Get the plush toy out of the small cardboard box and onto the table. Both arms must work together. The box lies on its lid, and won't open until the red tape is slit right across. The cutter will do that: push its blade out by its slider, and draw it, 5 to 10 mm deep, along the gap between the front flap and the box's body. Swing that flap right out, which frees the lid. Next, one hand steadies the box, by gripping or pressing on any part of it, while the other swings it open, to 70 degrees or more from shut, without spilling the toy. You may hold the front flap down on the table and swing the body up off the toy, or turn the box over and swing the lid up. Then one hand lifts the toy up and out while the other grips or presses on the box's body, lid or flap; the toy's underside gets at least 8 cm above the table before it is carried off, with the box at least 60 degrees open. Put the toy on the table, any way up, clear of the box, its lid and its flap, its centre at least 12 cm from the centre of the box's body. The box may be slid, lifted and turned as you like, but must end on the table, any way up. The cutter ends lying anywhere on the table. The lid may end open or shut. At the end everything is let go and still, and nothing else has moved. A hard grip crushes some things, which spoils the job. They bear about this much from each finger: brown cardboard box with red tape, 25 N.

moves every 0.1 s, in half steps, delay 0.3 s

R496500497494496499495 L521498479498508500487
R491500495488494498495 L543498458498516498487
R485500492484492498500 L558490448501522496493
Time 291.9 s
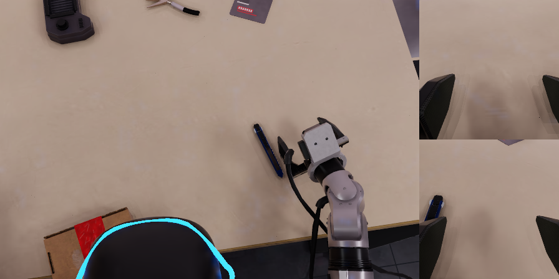C567 R544692340469538587590481540082e554674254 L382699307486532594599510512082e424671238

R483498493490492500500 L545482468505518497500
R485500494490492499495 L544482466505518497486
R485498494488492498495 L549486457503518496486
R483498491484490498500 L557488446501520496492
R487498492488492500500 L542484464504516499500
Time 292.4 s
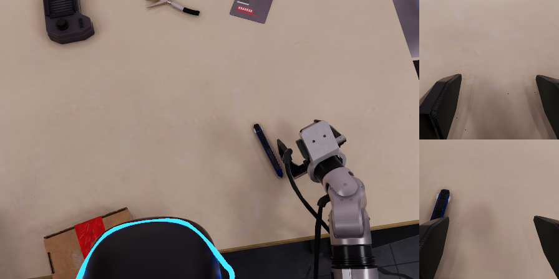C567 R543693338467545583588482544077e556672255 L391699298498535594600509499066e427671227

R487500492488492500494 L542482464504516499486
R485498492486492500494 L545486454502518498486
R483498491484492498500 L555488442500520498493
R487500494488494498500 L540488460502516498500
R487500492488494498495 L540488460502516498486
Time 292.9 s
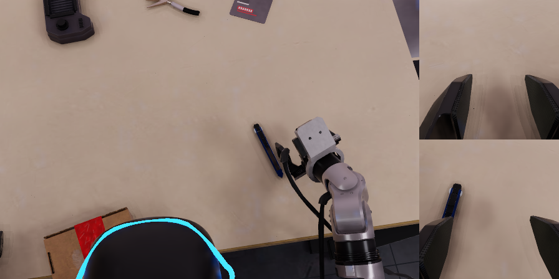C567 R541693337464553576585485551069e558670257 L402698288512536593599507485046e430669218

R487498492488492500495 L546490450500516498486
R485498492484490500500 L554490439501520496493
R489500494488492500500 L539488457502514498500
R491502493486494498494 L539490455502514498486
R491502491486494498494 L547492446498516498486
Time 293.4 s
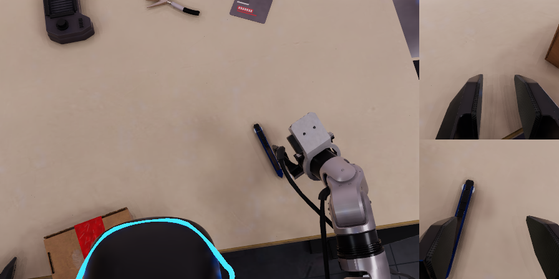C567 R538693335461561569582489557063e559668260 L414697277527537589595505470029e435665209

R487500490484492498500 L554492437498520498493
R489500492488494498500 L541492456500516498500
R489500492488494498495 L543494456500516498490
R489500490486492498495 L550496449499518496490
R487498492484492498500 L560496440497520495500
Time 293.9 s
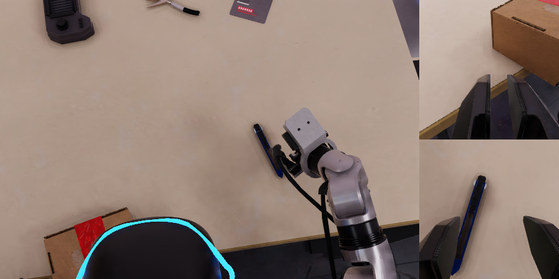C567 R536693333459568560578493562058e560665264 L425696266540537584589504456016e440662202

R491500493486494500500 L543496458498514498500
R493504493486496500500 L543500480498514498496
R491504493488496498500 L545504495496514497500
R491502495490496499500 L547508497494512497500e501486492
R495504495494498499500 L538508502494508497500e497488493
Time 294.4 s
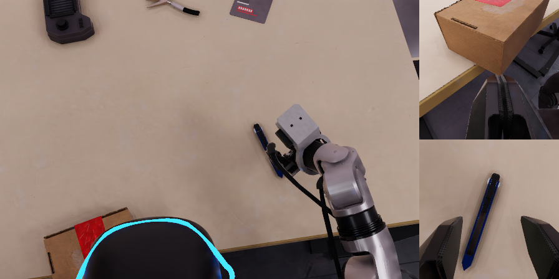C567 R533693332457574551574498567054e561662267 L435695258552536577582503443001e444659199

R496504499 L532508505494508497500
L523506508496506497500
R498502502 L518506505494504497500
R498500502 L516506502
R498500502 L516506502496502497500
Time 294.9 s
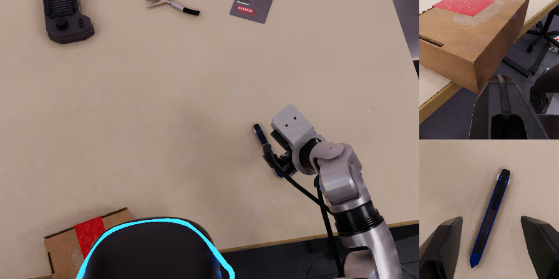C567 R531694330456577546573500569054e560661269 L444695259560536571576502435000e444658198

R498500502 L516506504
R498502502 L516506504496502497500
L510506500
L507504497
L501504494
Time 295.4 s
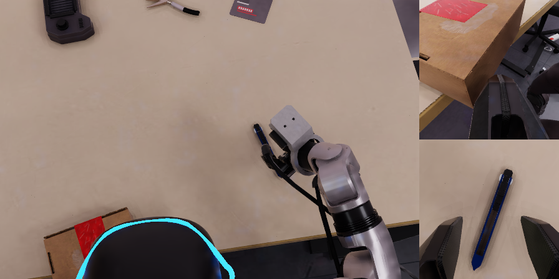C567 R531695330456577546573501569054e560662269 L447696261563537569573501432000e443658199

L501502494
L501504494
L501504494
L501502494
L499502496
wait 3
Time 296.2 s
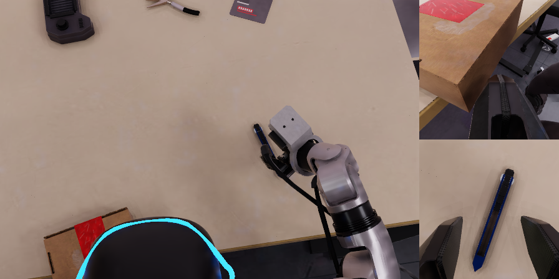C567 R530695330456577546573501569054e560662269 L448696261564537568573500432000e443659199

R497500510498500500487 L494504511
R493502517498500500487 L488506525
R491506519496500497483 L478506537498502502500
R491512517496500497488 L471504544498504502500
R491510519496500497484 L466500553495504503500
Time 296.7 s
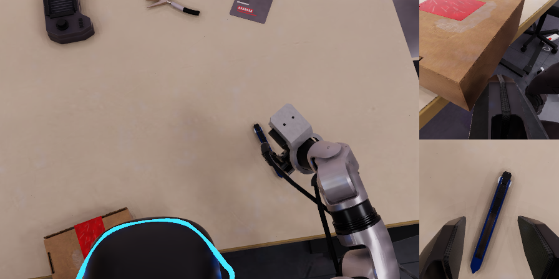C567 R530694332456577546573501568045e559662270 L448697262563537568573499432000e442659200

R491512519496500497489 L462498561495504503500
R491510521496498497484 L464498567495504503500
R491510519496498497489 L467500572495504503500
R491510519496498497484 L477500573495506503500
R491510519496500497489 L483500574495506503500
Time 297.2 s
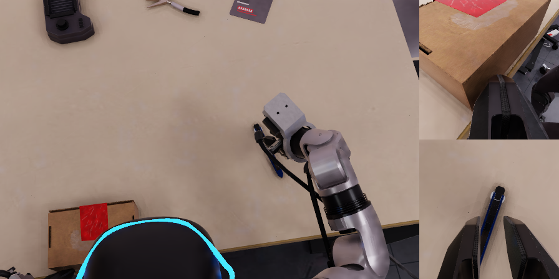C567 R528695337457578546574501568019e556661275 L442697274565540564570500429000e434663208

R494514511 L491500575495506503500
R497516504 L495502574493506505500
R498516500 L503504575493506507500
R498518498 L509504574493506507500
R498518498 L515502573495506507500
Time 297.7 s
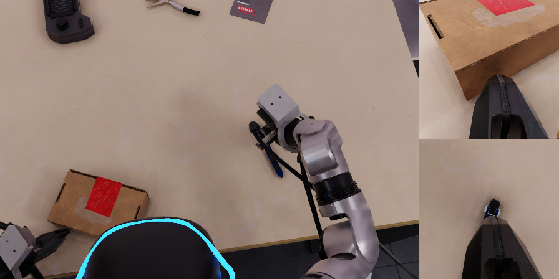C567 R527697341458579545574501568000e553660279 L438697291568543560566499425000e426667222

R498516498 L520502572495506507500
R502530488492500497500 L524500572497506510500
R506546477484502496500 L525500573497506508500
R508542471484502496500 L534500570497508508500
R512538463484502496500 L539500566497508508500
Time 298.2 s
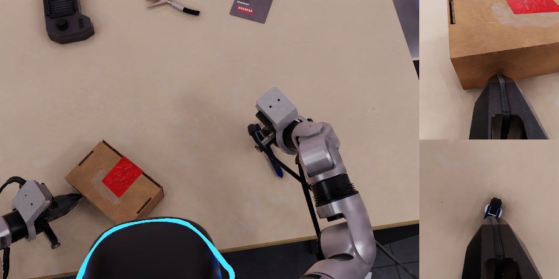C567 R527700341458579544574501568000e553661279 L442698307570547554562498422000e423669239

R515536456484502496500 L548498560497508508500
R520538450482504495500 L552498556497506508500
R520538450480504497500 L557494551499506508500
R520538450480504497500 L560492545500506510500
R520538448480504497500 L561490539500508510500
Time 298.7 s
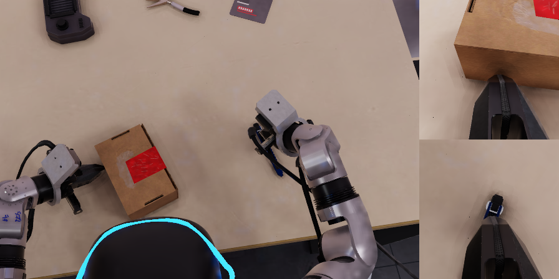C567 R527700340458578546573499569000e554662277 L452699321571551548558496418000e427670254

R520538448480506497500 L559488535501508508500
R517538456480506497500 L554488528503506507500
R514536462480506497500 L549488524503506507500
R507516481490502499500 L545484521505506507500
R501496496500500500500 L545480521505506507500
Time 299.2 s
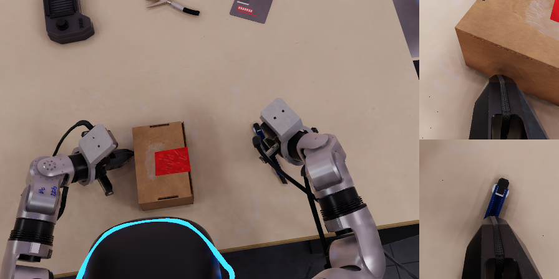C567 R529700336458578545573499569000e556663274 L466700328571556543554495416000e432670263

R501488496 L528482518505504505500
R501478494 L514478516508502503500
R501478490498510502514 L491460509508502503500
R500480488500520502511 L476442500508502501500
R502486488502526502518 L476422484510498500500
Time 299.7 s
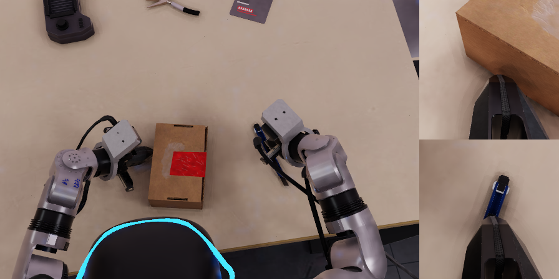C567 R529700335459579545573500568000e556663273 L474701329571559539552495415000e436670266

R502492486500524502511 L488412472511496496500
R504492488502520502506 L498416473511496496500
R504494488500518500511 L508432463510496498528
R504494488500518500511 L513448451510494500528
R502494488500518500506 L516454450510496500519
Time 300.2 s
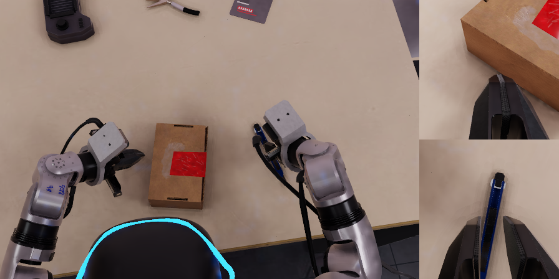C567 R530697333465579550583501556021e555665272 L469692324570559541554495416000e431670262

R501496490500510500500 L510460475510498500500
R501500494 L507468483510498501529
R503502496 L505476481508496501529
L508478477508496501516
R501502496 L507478483508498499500
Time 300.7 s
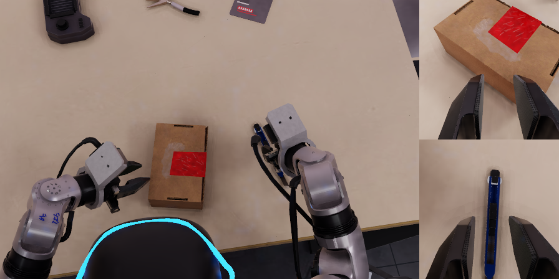C567 R530695332470578555589501546031e552669271 L472686313570557544556495417034e430672254

L506478489508500499500
L505480493508500501500
L505482493508498501500
L505484493508498501500
Re510492500 L505484493506498499500
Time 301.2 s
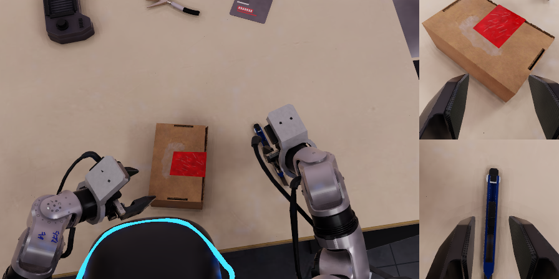C567 R531695332471578555589501546031e553669271 L473685307569557546558496418056e430674250

Re510492498 L505484497506500501500
R496502499 L502484500506500501500
L501486506506500501500
L499488508506500501500
L499488508506500501500
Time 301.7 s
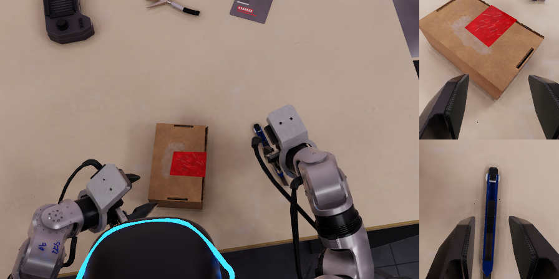C567 R531695331471579555589501546031e554668271 L474684304568556547559496419056e430675248

L501488508506500501500
L501490506
L499494504
L500496502
hold
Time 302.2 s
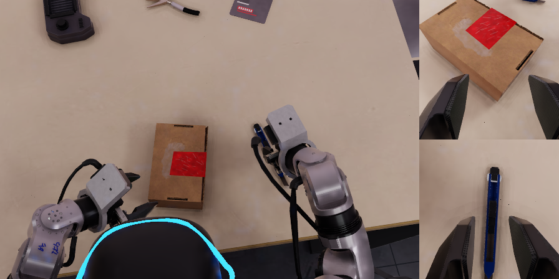C567 R530696331471579555589501546031e554668271 L474683305568556548559497419056e430675249

hold
hold
hold
R494508513489504494500
R488516526477508489500
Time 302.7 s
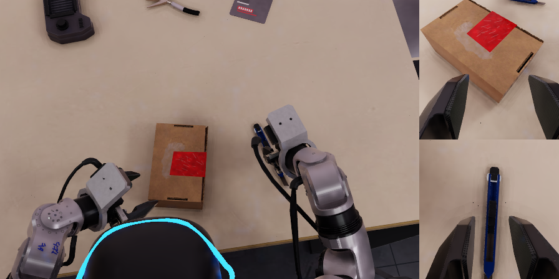C567 R530696331471579555589501546031e553667272 L474682305568555548559498419056e430674249

R487524534470510485496
R492534529464512482500
R495536519472508486500
R498536514481506491500
R499532510491502495500
R492522513
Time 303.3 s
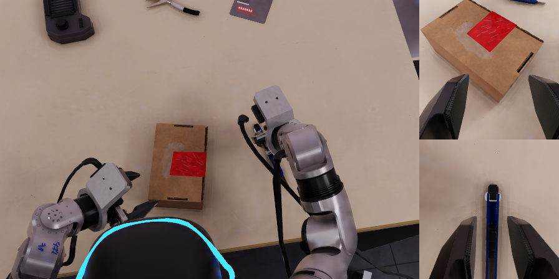C567 R527698338480588543591501541028e547663283 L474682305568555548559498419056e430674249

R492510511502498500472
R493504507502498500472
R490504499498498502486
R492504497498498500487
R492504497498498500487
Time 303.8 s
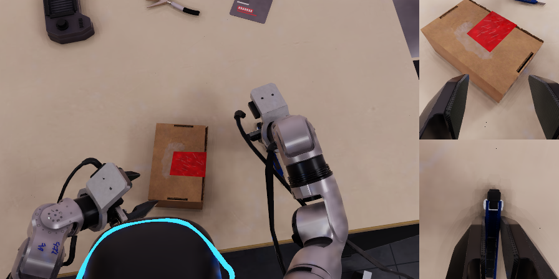C567 R528703341484591539592500539014e544661286 L474682305568555548559498419056e430674249

R492504497
R492504497
R493472493507494505490
R493442491519488511490
R493428495524486514490
R495414503525484524490e552472479
R498410502520480531490e558456480
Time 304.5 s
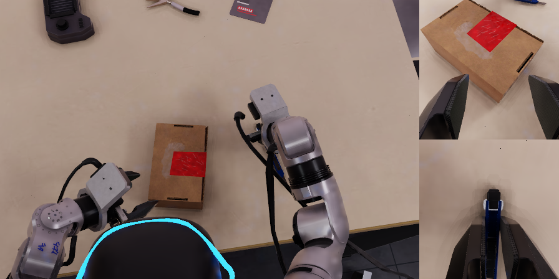C567 R528702339483590539591500541014e545661285 L474682305568555548559498419056e430674249

R495432503514484526490
R486434502514482530490
R496424501515480535490
R503434505512486526490
R490438500514484528490
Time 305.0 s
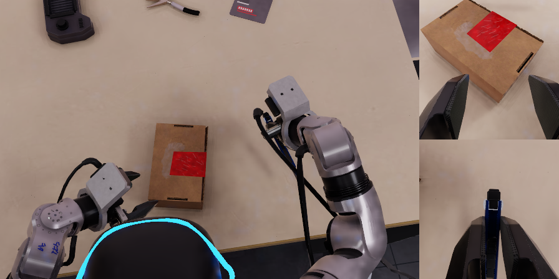C567 R529688339464581547586508551014e556656280 L474682305568555548559498419056e430674249

R485434494515482533490
R477428489523480538490
R468434485526478540490
R454440481529478539490 L514506512500492500500
R449440478531478539490 L529512523500484500500
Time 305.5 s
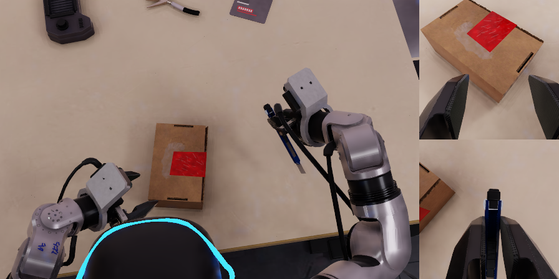C567 R528676337443567547576521562014e561652276 L474682305568555548559498419056e431675250

R447442476531478539490 L540518528500480502500
R449444474529478539490 L538522528499478504500
R450446472529478537490 L537524526497478504500
R452448471529478537490 L531528525497478504500
R454454469529478537490 L520530515497488504500e518506501
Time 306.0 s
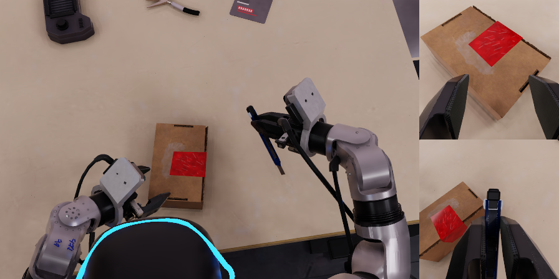C567 R518668332420540545557529577014e562658270 L480683309564554555566498425056e436677252

R454458467529480537490 L509532507499496504500e499502492
R457464465527480536490 L503534492493502503500
R459466463527480534490 L500536486488500502500
R461474464527478532490 L498526488489500504500
R463482464526480530490 L498524488489500504500
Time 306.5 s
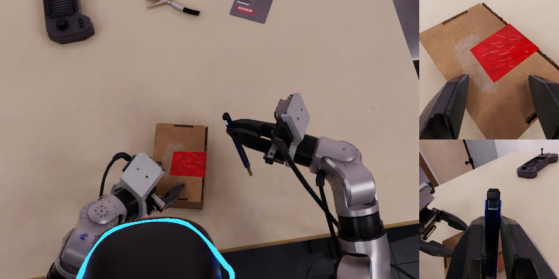C567 R507660325407508535536527589014e558666266 L484688314556556561574499433056e443680254

R474488474519486523490 L500524488489500504500
R479492479513488518490 L500522488490500502500
R481492479512490516490 L498524488490500502500
R483492481512490516490 L500522488490500502500
R484492483510492512490 L500522488490500502500
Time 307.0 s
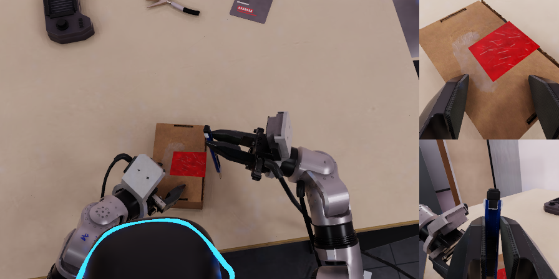C567 R499656318404481521518518597014e551673264 L484689314556555562574499433056e442680253

R486494486508492511490 L498522490490500502500
R490494488507494507490 L498522490491500503500
R491500491505494507490 L500520490491500503500
R491504491505494507490 L498520490491500503500
R489506490505494507490 L498520490491500503500
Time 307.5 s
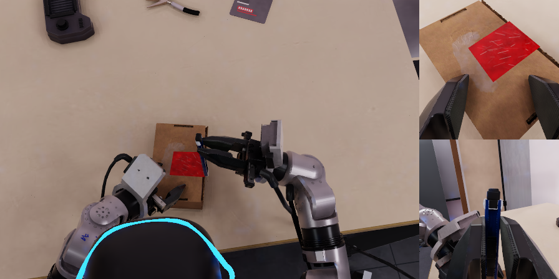C567 R496655315405471514511513599014e547676263 L484689314556555562574499433056e443680253

R493502493505496505490 L498520490491500503500
R497500495 L498520490491500503500
R496496497 L498520490490500502500
R496496497 L498520490490500502500
R496496497 L498520490490500502500
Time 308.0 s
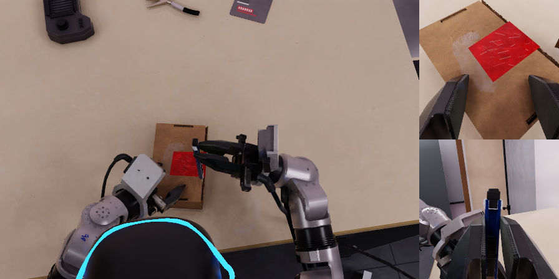C567 R495656313406467511508511599014e546677263 L484689314556555562574499433056e443680253

R496494497 L498520490491500503500
R498496498 L498520490491500503500
R498496498 L498520490491500503500
L498520490491500503500
L498520490491500503500
